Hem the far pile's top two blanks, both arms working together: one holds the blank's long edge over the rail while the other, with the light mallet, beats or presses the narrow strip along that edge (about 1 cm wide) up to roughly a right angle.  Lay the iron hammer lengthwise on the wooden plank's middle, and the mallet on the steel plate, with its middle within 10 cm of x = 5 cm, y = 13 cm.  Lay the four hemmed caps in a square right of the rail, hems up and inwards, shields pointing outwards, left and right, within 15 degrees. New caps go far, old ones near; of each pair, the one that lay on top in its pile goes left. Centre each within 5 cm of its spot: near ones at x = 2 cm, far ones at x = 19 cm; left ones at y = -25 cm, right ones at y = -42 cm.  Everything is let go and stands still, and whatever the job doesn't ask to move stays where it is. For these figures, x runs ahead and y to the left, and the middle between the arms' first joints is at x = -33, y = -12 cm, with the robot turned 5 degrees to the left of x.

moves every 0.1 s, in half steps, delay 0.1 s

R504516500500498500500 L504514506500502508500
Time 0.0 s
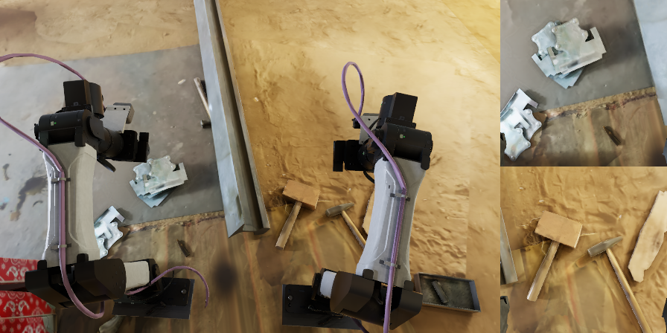C558 R564654353503588547600499496089 L426653359501589546600501496090

R508530502498496500500 L509528514501504514500
R518572501496488500491 L518564529502510532491
R526598503496482500491 L523584545507512550491
R530624506498474500488 L523602561512514563487
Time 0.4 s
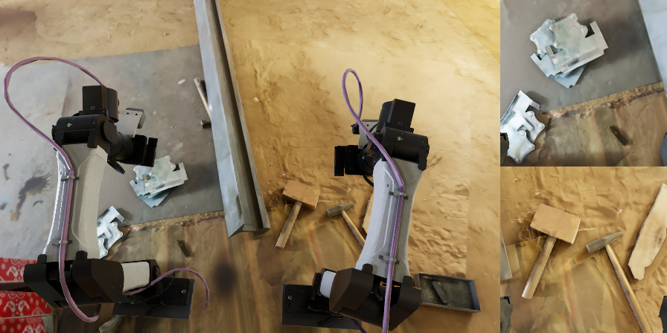C558 R566663353502590543600500497083 L429662361497590543599509489084

R531628514502468498493 L516602575518512573492
R533628522506466498489 L511600588524510577488
R536630528506464498492 L509602596525510581492
R538634530506464498489 L511600598527512581488
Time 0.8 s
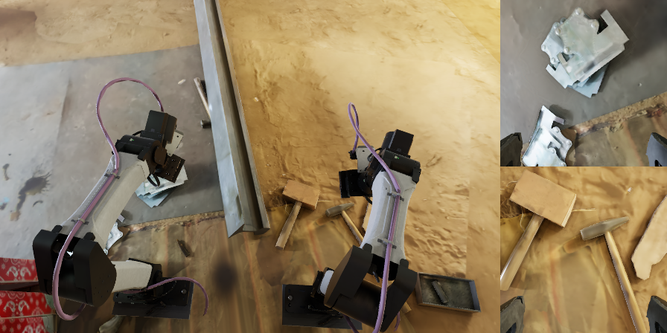C558 R572686351497593536600501507069 L437684368474586545588540474069

R538638530506464498493 L515594597527514581492
R538636528506464498489 L519590595529516581488
R540636528506464498492 L523588595528518579492
R540632528506466496489 L521588589528520579488
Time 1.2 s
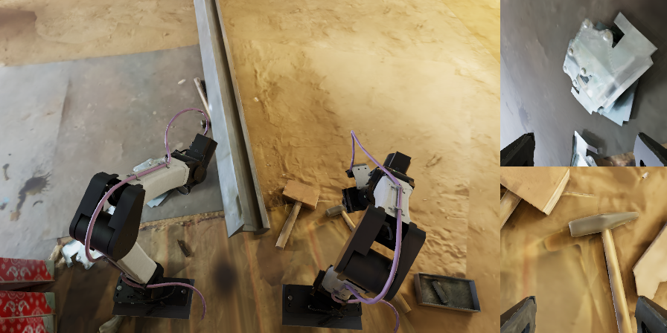C558 R578711352491595531598503520055 L442707379450569552561571465054

R537628524506466498493 L521584585528520577492
R527594523508472498494 L510584568527512553500
R519566519508478498500 L503584556526504531500
R505530514510484499500 L498556540523498513500
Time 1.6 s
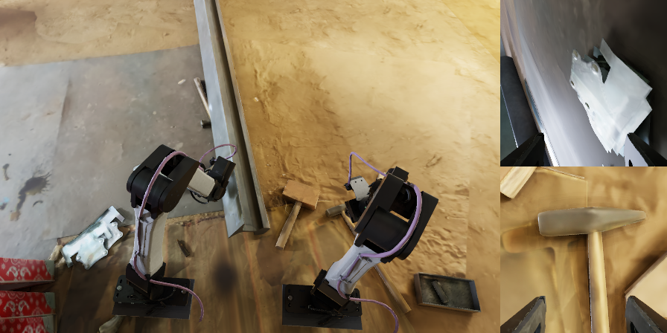C558 R585732354488595528595502532045 L445730388438548562529588462045

R496512508508488502500 L500536532520496505500
R490506501504492506500 L499502526518496503500
R488506497500496508500 L497488520516496501500
R486506493498496508500 L493488510510496503500
